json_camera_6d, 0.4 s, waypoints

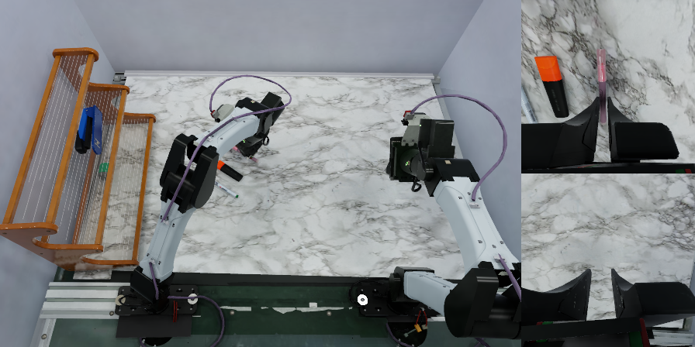R 345 -10 922, -5 -18 98, 100 -3 4, 33. L -48 -65 1095, -37 14 92, 58 -74 35, 11. Camera 951, 0 -49 -87
{"right": {"position": [0.345, -0.010, 0.922], "rotation": [-0.021, -0.983, -0.182, 0.999, -0.029, 0.041], "gripper": 0.033}, "left": {"position": [-0.048, -0.065, 1.095], "rotation": [-0.730, -0.657, -0.191, 0.576, -0.741, 0.346], "gripper": 0.011}}

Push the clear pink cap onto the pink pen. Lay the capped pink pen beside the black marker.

{"right": {"position": [0.351, -0.013, 0.922], "rotation": [-0.014, -0.982, -0.189, 1.000, -0.016, 0.013], "gripper": 0.034}, "left": {"position": [-0.064, -0.055, 1.104], "rotation": [-0.700, -0.672, -0.241, 0.558, -0.726, 0.402], "gripper": 0.000}}
